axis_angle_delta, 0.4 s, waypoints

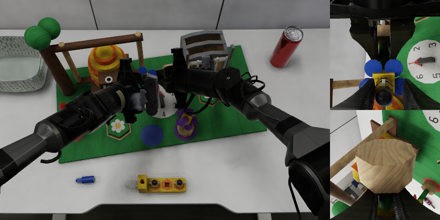R 415 13 177, 45 69 -57, -73 -9 -68, 15. L 374 51 207, 65 -36 -67, -74 -6 -68, 28. Camera -1 -8 889, 41 1 -91, 2 -100 0

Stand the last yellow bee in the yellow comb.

right position: 0.0 0.0 0.0; rotation: -0.44 0.90 0.01 0.1; gripper: 0.0
left position: 0.3 0.0 0.3; rotation: -0.88 -0.46 0.09 1.1; gripper: 2.8
